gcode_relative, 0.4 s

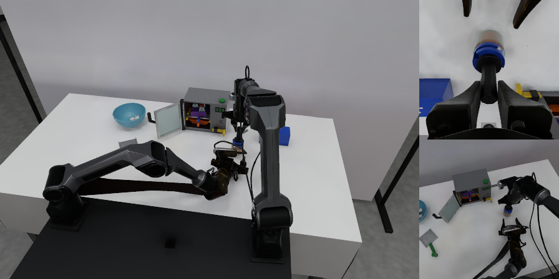R 452 -177 136, 20 3 -98, -4 100 3, 19. L 382 -171 43, 96 -19 -22, 19 98 0, 67. Camera -498 -229 888, 75 13 -65, 18 -98 0

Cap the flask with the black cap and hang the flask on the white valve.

T1 G91 G1 X0.1 Y-0.6 Z-0.3 A0.1 B-0.1 C0.2 S0.0
T2 G91 G1 X0.0 Y0.0 Z0.0 A0.0 B0.0 C0.0 S67.5
